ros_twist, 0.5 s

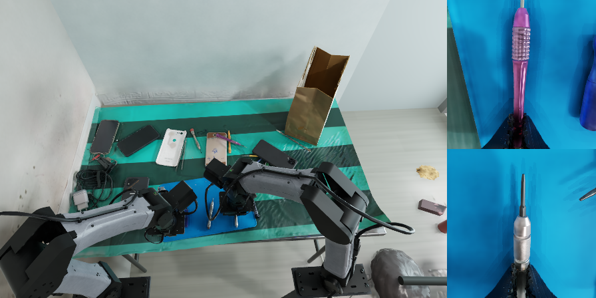R 213 -53 18, -1 0 -100, 0 -100 0, 9. L 172 152 16, 14 3 -99, -1 -100 -3, 8. Camera -109 5 864, 56 -3 -83, -6 -100 0

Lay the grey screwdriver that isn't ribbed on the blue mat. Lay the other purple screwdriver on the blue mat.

right_twist: {linear: {x: 0.001, y: 0.003, z: 0.000}, angular: {x: 0.01, y: 0.00, z: 0.01}}
right_gripper: {position: 0.000}
left_twist: {linear: {x: 0.002, y: -0.002, z: -0.001}, angular: {x: 0.01, y: -0.01, z: 0.00}}
left_gripper: {position: 0.000}
